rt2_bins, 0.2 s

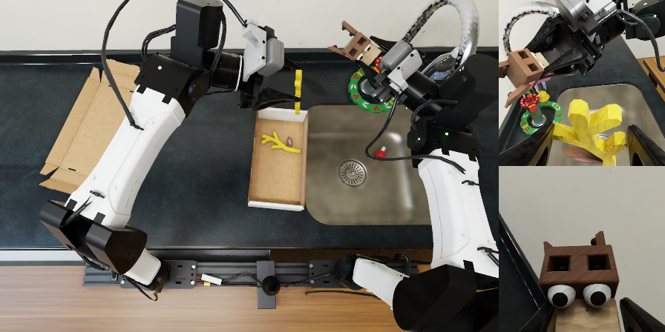R 434 -221 337, 76 65 -9, 56 -57 60, 42. L 358 -74 358, -6 -97 -22, -98 10 -17, 54. Camera 90 1 780, 26 1 -96, 0 -100 -1

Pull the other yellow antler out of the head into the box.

0 129 118 140 132 120 119 162 130 127 125 131 140 132 129
